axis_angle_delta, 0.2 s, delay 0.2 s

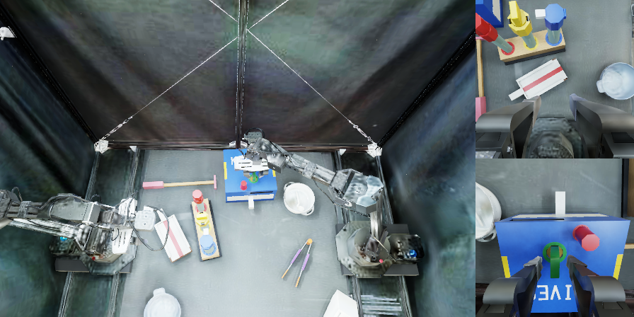R 239 -59 154, 2 1 -100, -6 100 1, 30. L -7 281 268, -1 -41 -91, -100 -1 1, 35. Camera -223 13 1228, 44 -1 -90, 1 -100 2

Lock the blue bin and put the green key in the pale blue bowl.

right gripper: 0.0
left position: 0.0 0.0 0.0; rotation: 0.29 -0.67 0.69 0.1; gripper: 3.6
